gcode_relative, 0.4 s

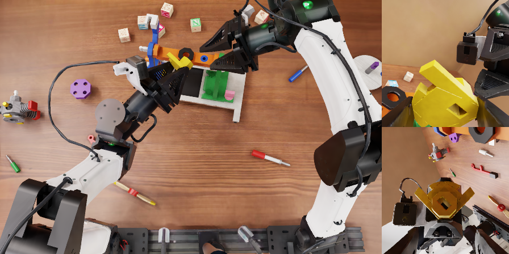R 382 -5 277, -8 89 -45, -33 -45 -83, 48. L 372 66 247, 72 -69 9, -62 -57 55, 52. Camera 37 35 886, 30 0 -95, -1 -100 -1

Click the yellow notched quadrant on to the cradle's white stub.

T1 G91 G1 X0.0 Y0.0 Z0.0 A0.0 B-0.2 C0.1 S47.9
T2 G91 G1 X-0.5 Y0.3 Z0.0 A0.0 B0.0 C0.0 S37.2
